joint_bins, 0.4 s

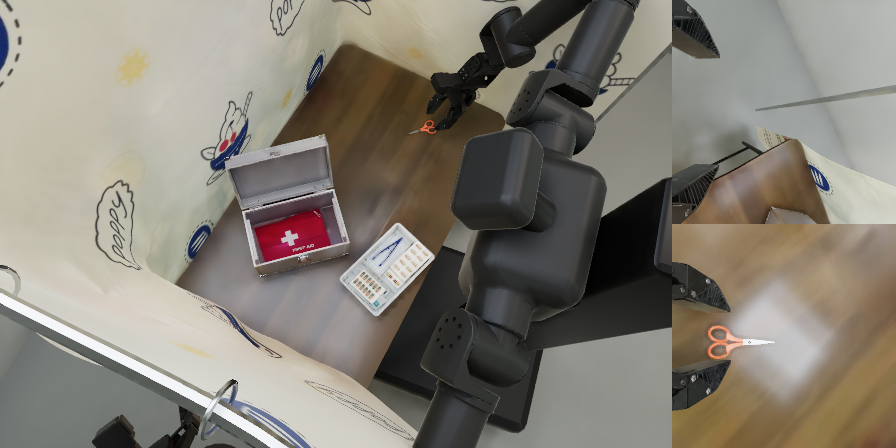R joints -21 -112 82 -120 -56 1 9, 217 -450 59, 29 25 -92, 66 -75 1, 54. L joints -35 80 -10 -92 23 63 -68, 478 553 345, 49 -24 -84, -49 -87 -3, 108. Camera 198 358 1292, 12 -30 -95, -92 -38 0

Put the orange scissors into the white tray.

128 129 128 130 128 129 129 129 128 128 128 128 128 128 128 255
